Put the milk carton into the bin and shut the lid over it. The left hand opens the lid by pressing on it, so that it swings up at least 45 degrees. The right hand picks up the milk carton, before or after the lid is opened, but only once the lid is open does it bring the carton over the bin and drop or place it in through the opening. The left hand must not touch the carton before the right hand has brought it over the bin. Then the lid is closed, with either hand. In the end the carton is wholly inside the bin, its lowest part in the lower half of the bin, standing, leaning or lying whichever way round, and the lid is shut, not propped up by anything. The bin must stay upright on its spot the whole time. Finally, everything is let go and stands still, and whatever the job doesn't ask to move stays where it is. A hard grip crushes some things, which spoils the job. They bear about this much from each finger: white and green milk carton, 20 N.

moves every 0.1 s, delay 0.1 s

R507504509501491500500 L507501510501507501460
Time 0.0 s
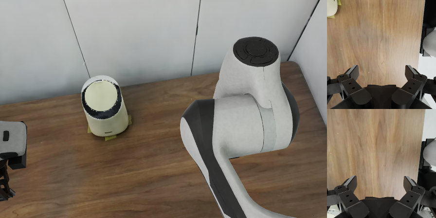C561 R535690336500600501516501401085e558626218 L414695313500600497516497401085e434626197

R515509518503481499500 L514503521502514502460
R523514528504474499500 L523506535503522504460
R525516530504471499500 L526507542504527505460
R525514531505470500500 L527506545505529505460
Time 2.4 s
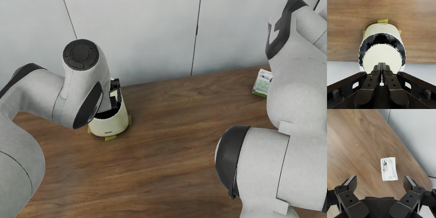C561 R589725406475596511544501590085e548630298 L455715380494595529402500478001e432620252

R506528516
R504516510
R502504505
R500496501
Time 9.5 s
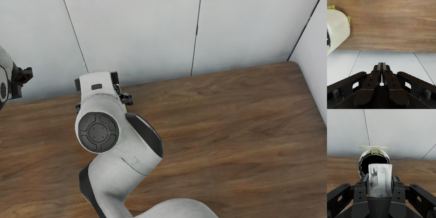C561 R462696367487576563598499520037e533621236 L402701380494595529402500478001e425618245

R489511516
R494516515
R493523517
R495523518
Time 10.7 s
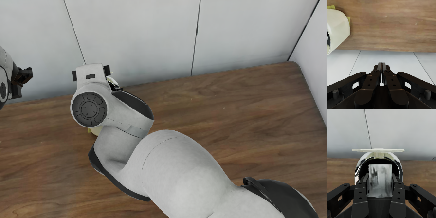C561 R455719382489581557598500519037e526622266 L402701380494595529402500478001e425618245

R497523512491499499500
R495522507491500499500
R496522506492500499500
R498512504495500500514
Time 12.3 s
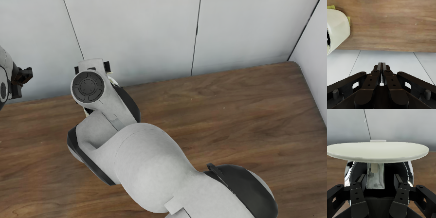C561 R454731387491589544598500519051e517627272 L402701380494595529402500478001e425618245

R503471484
R504466481
R505464481
R505465481
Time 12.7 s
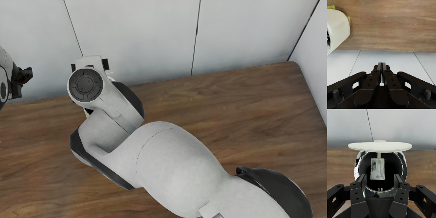C561 R454719380490589544598501520051e528622269 L402701380494595529402500478001e425618245

R504471485
R504476488
R502489495
R500496498
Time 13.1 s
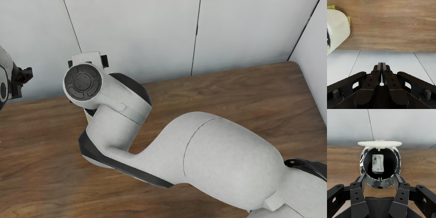C561 R456708375490590544598501520051e544619271 L402701380494595529402500478001e425618245

hold
hold
R500499502
R500499502
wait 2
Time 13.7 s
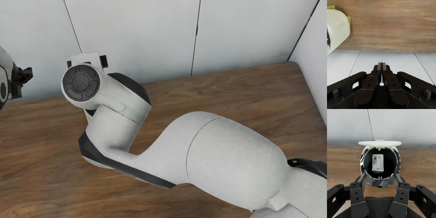C561 R456708374491589544598500520051e545619271 L402701380494595529402500478001e425618245

hold
hold
R510493492500500500534 L512500505
R519486484500500500534 L525500511
R536481477499500500531 L543501519500499500499
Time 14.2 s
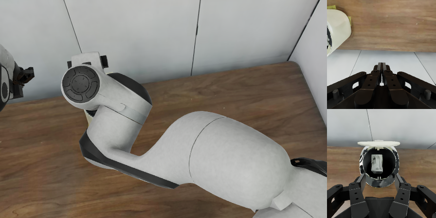C561 R458706373491589545598500519057e549620271 L405701381494595530402500479001e425619246

R545482478500500500523 L550502524
R551490484500500500515 L553502526
R553494488500500500507 L553501526
R556497493 L549503522
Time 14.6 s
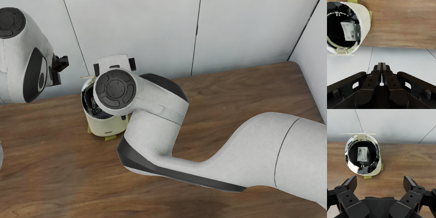C561 R476700367491589544598500519085e576623270 L426702391494595530402501478001e428620254

R555495492e556525484 L547506518
R554495491e554528482 L543510512
R555496492 L541513509
R554496493 L528515493
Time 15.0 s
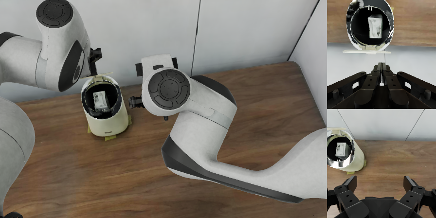C561 R497698366492589544598500518085e596631265 L444704397494595530402501478001e432623262

R551497492 L517516479
R539497493 L506519469
R530498494 L504521468
R513500497 L504526475
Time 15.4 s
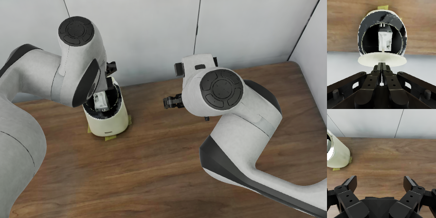C561 R518696364491589545598500518085e609642254 L453711391494595529402500478001e433622260

R503501498 L503528481
R497502498 L502526487
R498502499 L501522491
L501514496
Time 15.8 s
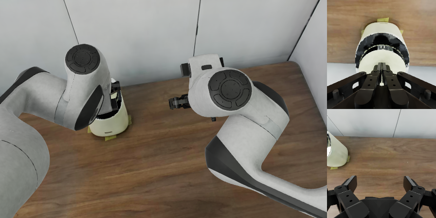C561 R521696364491589544598500519085e611644252 L455723382494595529402500478001e433621257

L500510500
L500507501
L500507501
L500507501
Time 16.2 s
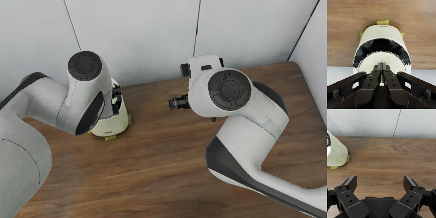C561 R521696364491589544598500519085e611644252 L455726381494595529402500478001e433621257

L500507501
L500506500
L500507500
L500496499
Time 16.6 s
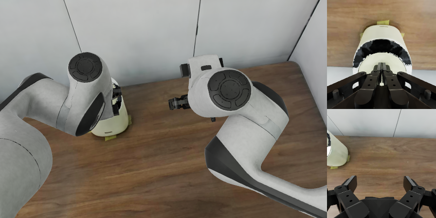C561 R521696364491589544598500519085e611644252 L455727381494595530402500478001e433621257

L500485498
L498471496500499500540
L496463493500499500540
L487463486499500500540
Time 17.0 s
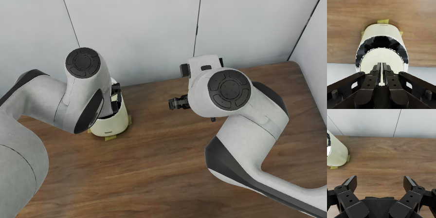C561 R521696364491589544598500519085e611644252 L455719380494595530403501477009e432620253

L479466480499500500540
L471466475499500500540
L470465473500500500540
L476472477500500500540
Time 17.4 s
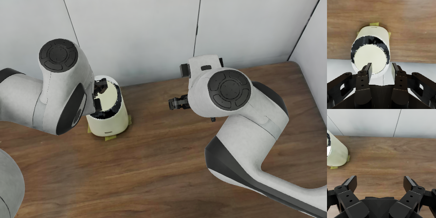C561 R521696364491589544598500519085e611644252 L446704372493595530403501477041e430618240

L481478482500500500540
L491492491499500500531
L497498498499500500523
L501502501499500500515
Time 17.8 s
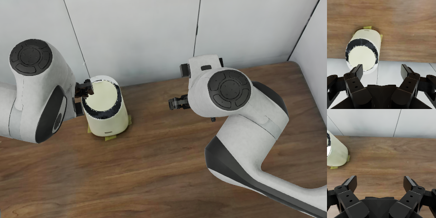C561 R521696364491589544598500519085e611644252 L440696366494595530403501477074e427617230

L501501502500500500507
hold
hold
hold
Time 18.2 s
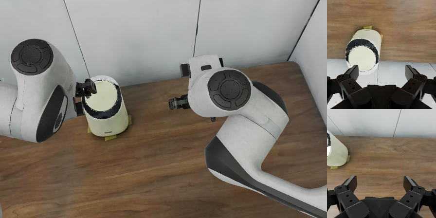C561 R521696364491589544598500519085e611644252 L440697366494595530403501477085e428617230

hold
hold
hold
hold
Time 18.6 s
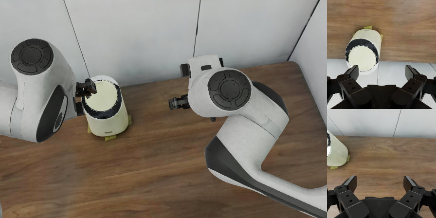C561 R521696364491589544598500519085e611644252 L440697366494595530403501477085e428617230

hold
hold
hold
hold
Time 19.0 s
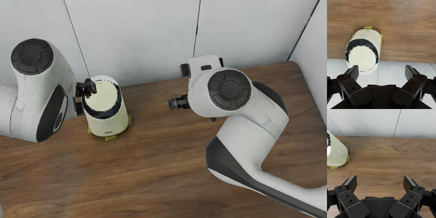C561 R521696364491589544598500519085e611644252 L440697366494595530403501477085e428617231

hold
hold
hold
hold
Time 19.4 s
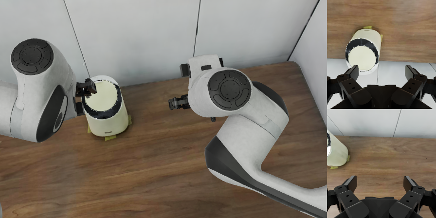C561 R521696364491589544598500519085e611644252 L440697366494595530403501477085e428617231

done
